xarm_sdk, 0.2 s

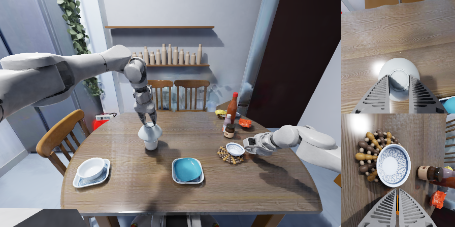R 359 -409 50, 65 -1 -76, 76 -2 65, 3. L 426 147 177, 32 -5 -95, -16 -99 0, 51. Base. Camera -242 24 592, 88 0 -47, 0 -100 0
right.set_servo_cartesian([358.9, -408.9, 49.7, 139.6, -0.2, 89.0])
right.set_gripper_position(25)
left.set_servo_cartesian([426.5, 147.4, 177.4, -179.8, -18.8, -9.1])
left.set_gripper_position(365)
base.move(0.0, 0.0, 0.0)

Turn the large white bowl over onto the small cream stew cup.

right.set_servo_cartesian([359.7, -402.9, 45.0, 139.8, -0.2, 89.2])
right.set_gripper_position(22)
left.set_servo_cartesian([426.6, 147.2, 177.4, -179.8, -18.8, -9.1])
left.set_gripper_position(74)
base.move(-0.1, 0.0, 0.0)
